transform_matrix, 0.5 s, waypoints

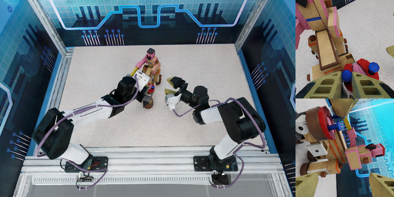R 348 -90 157, 64 76 -7, 22 -10 97, 64. L 345 22 167, 71 -52 -47, -63 -77 -12, 12. Camera -165 -2 933, 49 1 -87, -1 -100 -2
right matrix: -0.731 0.224 0.644 0.348 0.639 -0.105 0.762 -0.090 0.239 0.969 -0.067 0.157; gripper: 0.064
left matrix: 0.297 -0.633 0.715 0.345 -0.379 -0.765 -0.520 0.022 0.876 -0.116 -0.467 0.167; gripper: 0.012

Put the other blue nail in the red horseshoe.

right matrix: -0.731 0.226 0.644 0.348 0.639 -0.105 0.762 -0.090 0.240 0.968 -0.067 0.157
left matrix: 0.297 -0.638 0.710 0.345 -0.373 -0.762 -0.529 0.022 0.879 -0.108 -0.465 0.166; gripper: 0.038
